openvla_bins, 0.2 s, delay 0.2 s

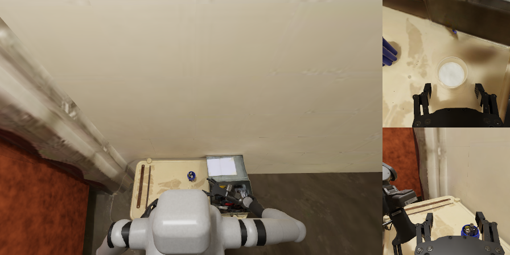R 90 354 1185, -92 -36 18, 40 -79 45, 71. L -16 497 1306, 65 11 75, 39 80 -46, 72. Camera 1447, -1 -50 -87

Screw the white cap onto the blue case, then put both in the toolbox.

128 128 128 128 128 128 255 134 130 136 128 128 128 255
